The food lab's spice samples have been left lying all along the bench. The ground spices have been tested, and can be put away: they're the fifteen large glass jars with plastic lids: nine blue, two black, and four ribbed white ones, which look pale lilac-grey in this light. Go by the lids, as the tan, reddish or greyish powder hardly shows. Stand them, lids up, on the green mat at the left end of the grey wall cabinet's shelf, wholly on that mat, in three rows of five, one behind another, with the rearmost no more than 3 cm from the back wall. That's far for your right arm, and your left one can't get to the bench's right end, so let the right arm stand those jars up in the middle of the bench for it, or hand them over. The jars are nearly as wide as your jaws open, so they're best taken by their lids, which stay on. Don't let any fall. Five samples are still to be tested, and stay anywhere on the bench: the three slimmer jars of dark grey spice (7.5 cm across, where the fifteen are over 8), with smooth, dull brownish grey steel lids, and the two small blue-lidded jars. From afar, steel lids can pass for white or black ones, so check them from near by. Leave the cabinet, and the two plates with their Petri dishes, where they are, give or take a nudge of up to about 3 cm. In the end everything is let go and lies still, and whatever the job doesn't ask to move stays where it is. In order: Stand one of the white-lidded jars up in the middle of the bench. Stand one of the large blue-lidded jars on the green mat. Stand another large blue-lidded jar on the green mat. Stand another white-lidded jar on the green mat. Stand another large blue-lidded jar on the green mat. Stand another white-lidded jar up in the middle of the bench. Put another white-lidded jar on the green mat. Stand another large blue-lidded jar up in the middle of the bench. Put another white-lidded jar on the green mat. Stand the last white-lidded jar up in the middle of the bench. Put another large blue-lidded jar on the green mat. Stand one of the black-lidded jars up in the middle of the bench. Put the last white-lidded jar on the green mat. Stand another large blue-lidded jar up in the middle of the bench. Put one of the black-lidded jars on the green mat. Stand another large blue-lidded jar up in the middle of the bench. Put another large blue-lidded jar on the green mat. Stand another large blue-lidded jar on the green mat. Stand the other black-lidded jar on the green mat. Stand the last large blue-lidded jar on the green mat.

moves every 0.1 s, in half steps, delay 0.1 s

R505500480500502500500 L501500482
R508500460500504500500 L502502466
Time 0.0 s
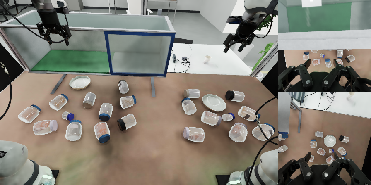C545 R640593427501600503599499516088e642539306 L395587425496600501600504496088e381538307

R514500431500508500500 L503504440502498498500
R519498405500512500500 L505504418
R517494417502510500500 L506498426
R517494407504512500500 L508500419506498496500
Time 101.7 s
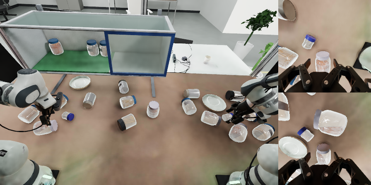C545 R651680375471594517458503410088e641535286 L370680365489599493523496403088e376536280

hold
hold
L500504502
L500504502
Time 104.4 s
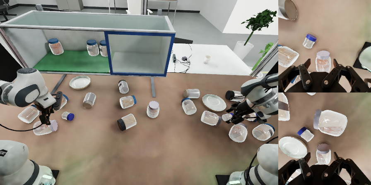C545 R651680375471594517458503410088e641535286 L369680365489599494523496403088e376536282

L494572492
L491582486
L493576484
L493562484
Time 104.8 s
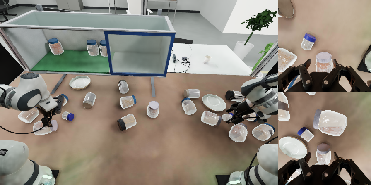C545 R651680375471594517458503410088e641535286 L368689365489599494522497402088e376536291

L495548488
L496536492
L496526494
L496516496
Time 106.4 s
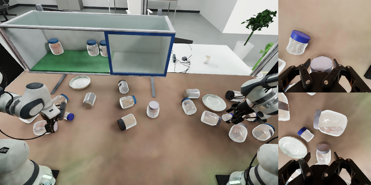C545 R651680375471594517458503410088e641535286 L368701363489599493522495403088e375538307

hold
L498498500500496500474
L498498500500498500474
L500498500500498500475
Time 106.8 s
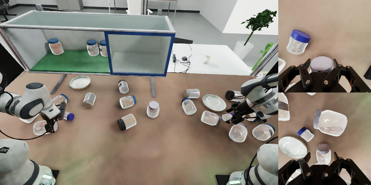C545 R651680375471594517458503410088e641535286 L367701364489599493523496403072e375538308

L500498498500498500490
L502498498500500500491
L502498498500500500491
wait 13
L500496498500500498490
L498492498500500494490
L496484498501498488490
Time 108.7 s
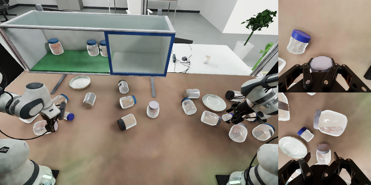C545 R651680375471594517458503410088e641535286 L367701364489599493524496403072e375538307

L494478496503500484490
L492468494507502476490
L488458493508504469490
L484448493512504463490
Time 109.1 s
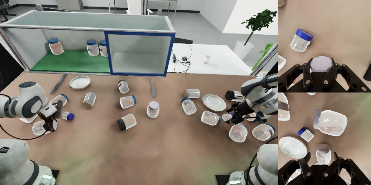C545 R651680375471594517458503410088e641535286 L366698364500600494526494404072e374537303

L484440493514504457490
L486436497517502451490
L486432503519502449490
L489426515521500447490
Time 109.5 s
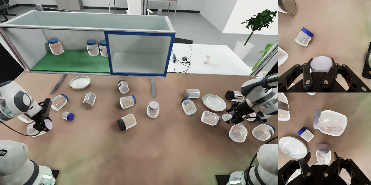C545 R651680375471594517458503410088e641535286 L362692360522597499525493403072e371536293

L489420527521498447490
L495404548523492449490
L497392562523490451490
L505372582524484455490
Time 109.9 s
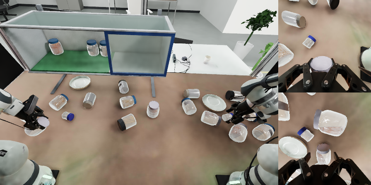C545 R651680375471594517458503410088e641535286 L362681362548588507527493404072e367536284

L509358592526482457490
L516350601526478461490
L522348603526476465490
L524348603524476469490
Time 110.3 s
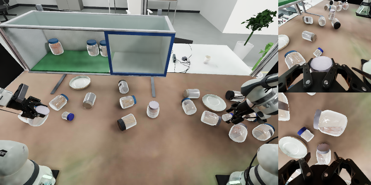C545 R651680375471594517458503410088e641535286 L366660376564573523537497407072e366537276

L528348603522474469490
L530348605520474469490
L530350607520476469490
L528350609520476471490
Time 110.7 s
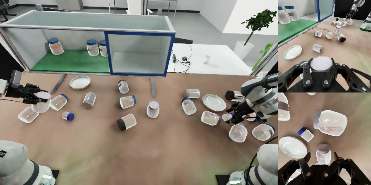C545 R651680375471594517458503410088e641535286 L371643388570561537546500411072e365538271

L526352613520476471490
L522354615520476469490
L518356617518476469490
L513364625518476469490
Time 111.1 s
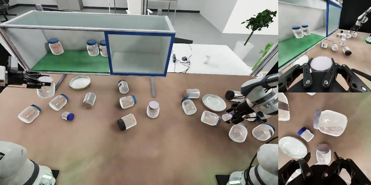C545 R651680375471594517458503410088e641535286 L377624403574545550556500417072e364539269

L507370634518476471490
L501400632517476475490
L495432630515478479490
L493458627513480483490
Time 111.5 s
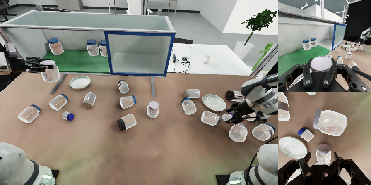C545 R651680375471594517458503410088e641535286 L381605419574525562565496424072e362538274

L486480605510484491490
L484494609510484495490
L482498617512484495490
L485498627514482493490
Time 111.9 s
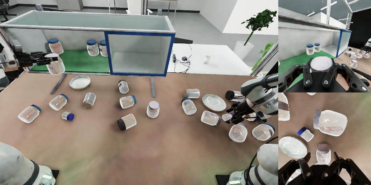C545 R651680375471594517458503410088e641535286 L382603429572518567569494428072e364537282

L486502609512486497490
L490506611510486499490
L490504615510486501490
L493502623512484499490
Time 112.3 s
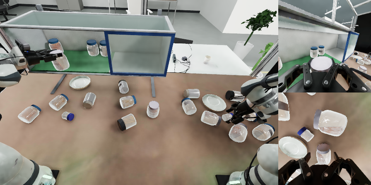C545 R651680375471594517458503410088e641535286 L383604441567513573574493433072e367536293

L492502607510488501490
L496506608508488506490
L496508614506486508490
L497504624508482508490
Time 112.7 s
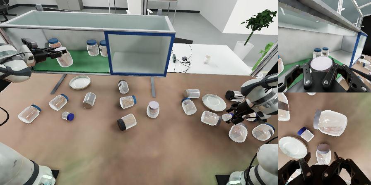C545 R651680375471594517458503410088e641535286 L383605453563510577578493438072e371537304

L498506606506486508490
L500512610505484510490
L498512614503482512490
L499512624501480514490
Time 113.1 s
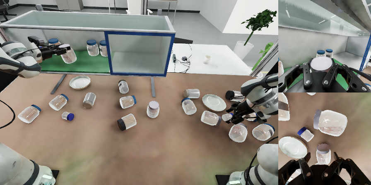C545 R651680375471594517458503410088e641535286 L385605465558508581582493443072e376540313

L500508606501482514490
L502510608501484514490
L500512612501482512490
L501514622501482512490
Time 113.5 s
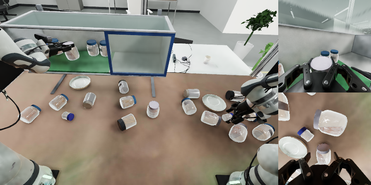C545 R651680375471594517458503410088e641535286 L386606477552511585586495449072e381543322

L500514606501484510490
L502518610501486510490
L500518606498488508490
L498516602498488508490
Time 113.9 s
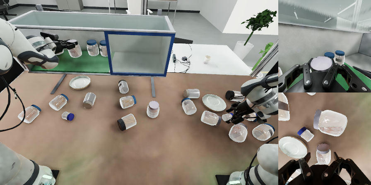C545 R651680375471594517458503410088e641535286 L387608489546512588589497454072e385548330

L497514596498488508490
L498512580500490506490
L498512570500492506490
L495510562500494506490
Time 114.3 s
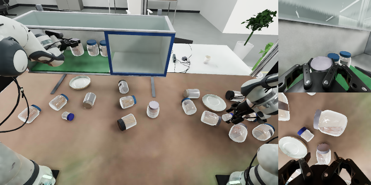C545 R651680375471594517458503410088e641535286 L388610498544513589590498456072e389552337

L491508557500494504490
L489508553502494504490
L489508549502494504490
L489508549502494504490
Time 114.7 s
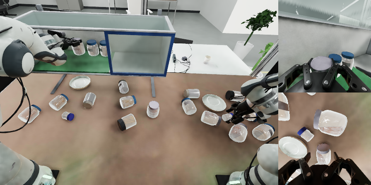C545 R651680375471594517458503410088e641535286 L388610502543514589590498457072e390555340

L489508549500494504490
L490508545500494504490
L490508539502494504490
L492506533502496506490
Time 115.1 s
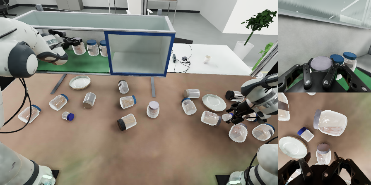C545 R651680375471594517458503410088e641535286 L388611504543514589590498457072e390557342

L490506529502496504490
L489504527502496504490
L489504525502496504490
L493504522502496504490
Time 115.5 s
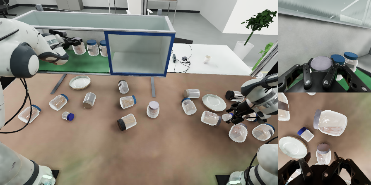C545 R651680375471594517458503410088e641535286 L388611506542514590591498458072e391558343

L497504518
L499502510
L500500504
hold
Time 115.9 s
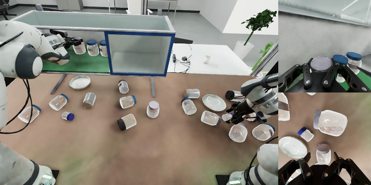C545 R651680375471594517458503410088e641535286 L387612508541514590591499459072e391560345

L498496496
L498496494
L498496494
L500496494
L500496494
L500496494
L500496494
L500496494
L502498494
L502498494
L502498494
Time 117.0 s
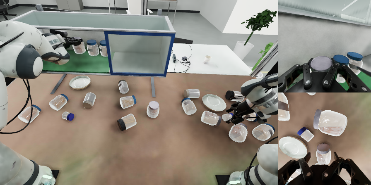C545 R651680375471594517458503410088e641535286 L387611508540514590591500459072e391560345

L502500494
L502502494
L504502496
L504502496
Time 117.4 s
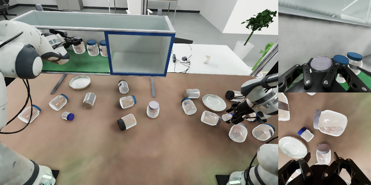C545 R651680375471594517458503410088e641535286 L386611508540514590591500459072e391560345

L504502498
L506502498
L506500500
hold
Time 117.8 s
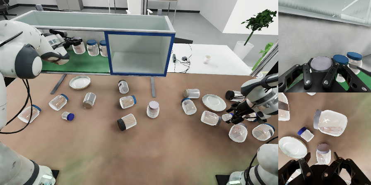C545 R651680375471594517458503410088e641535286 L387612508540514590591500459072e391560345

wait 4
L499502512
L499506524
L500514530
L500522534
L500524534
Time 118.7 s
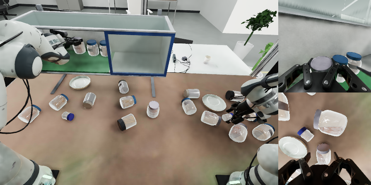C545 R651680375471594517458503410088e641535286 L387612508541514590591500459072e391560345

L500528532
L498530530
L498528528
L498524528
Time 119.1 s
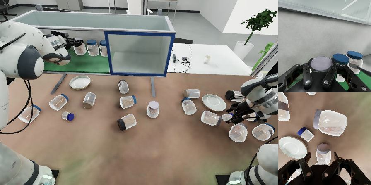C545 R651680375471594517458503410088e641535286 L388615509540514590591499459072e392561346

L497524526
L497524526
L497520526
L497516526
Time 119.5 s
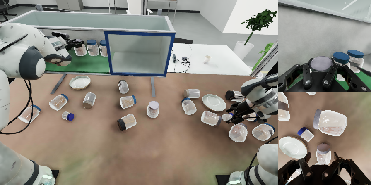C545 R651680375471594517458503410088e641535286 L388617509540514590591499460072e392562347

L495512526
L495510524
L495508524
L495508524
L497508524
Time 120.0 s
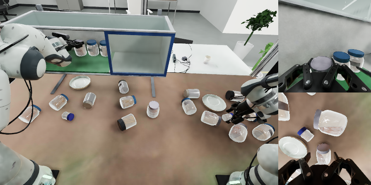C545 R651680375471594517458503410088e641535286 L388618510540514590591500459072e392563348

L499506520
L501504512
L500504504
L502504498
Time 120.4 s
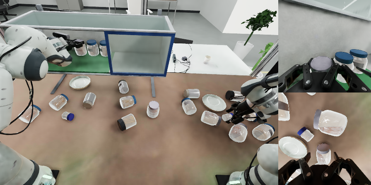C545 R651680375471594517458503410088e641535286 L387618513541513590591501459072e392565350

L500504496
L500504496
L500504496
L500504496
L500504494
L500504494
L500504494
L500504494
L500504496498500500516
L500504494498500500516
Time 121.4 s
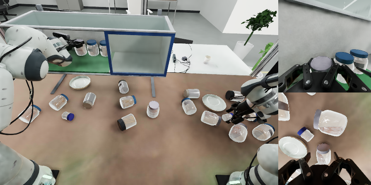C545 R651680375471594517458503410088e641535286 L387618513541513590591500459072e392566350

L502504494498500500516
L502504496498500500508
L502502496
L502500496
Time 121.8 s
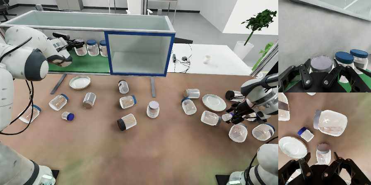C545 R651680375471594517458503410088e641535286 L387618513541513590591499459087e392566350

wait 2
L502498496
L502498496
L502498496
L497498488
L493498478
L484496459
L477492441
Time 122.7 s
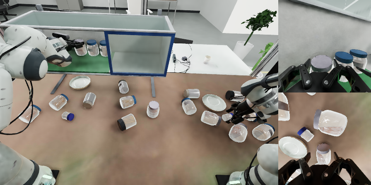C545 R651680375471594517458503410088e641535286 L386619511540514591591498460087e391563348

L470488422
L467484408
L476484425
L476490421498504504500
